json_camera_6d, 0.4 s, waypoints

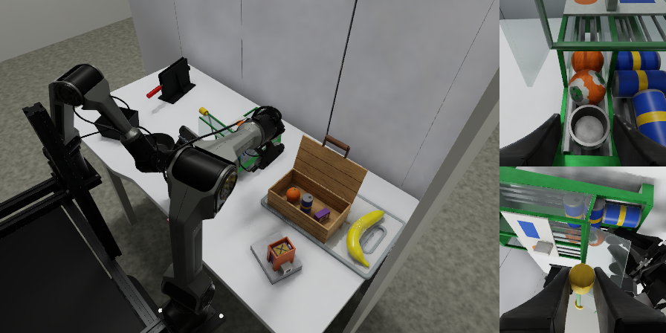R -24 -75 958, -25 9 96, -71 66 -25, 21. L -136 -29 1094, 63 -6 78, 68 54 -50, 49. Camera 836, 0 -69 -73
{"right": {"position": [-0.024, -0.075, 0.958], "rotation": [0.654, 0.750, 0.103, -0.712, 0.656, -0.250], "gripper": 0.021}, "left": {"position": [-0.136, -0.029, 1.094], "rotation": [0.385, -0.841, -0.381, 0.677, 0.538, -0.502], "gripper": 0.049}}

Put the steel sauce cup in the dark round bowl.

{"right": {"position": [-0.024, -0.075, 0.959], "rotation": [0.654, 0.751, 0.092, -0.717, 0.655, -0.239], "gripper": 0.018}, "left": {"position": [-0.133, -0.028, 1.093], "rotation": [0.383, -0.841, -0.381, 0.669, 0.537, -0.513], "gripper": 0.048}}
